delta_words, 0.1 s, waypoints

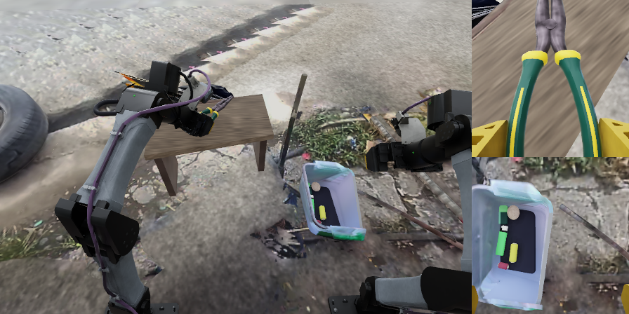R 394 504 394, -2 89 46, 100 1 2, 93. L -107 492 542, 39 72 58, 79 6 -61, 56. Camera 817, 0 77 63, 100 0 0

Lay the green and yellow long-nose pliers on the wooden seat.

R right 0 L left 8 down 45 away 37 tipnear 5 cw 3 tipleft 1 close 40
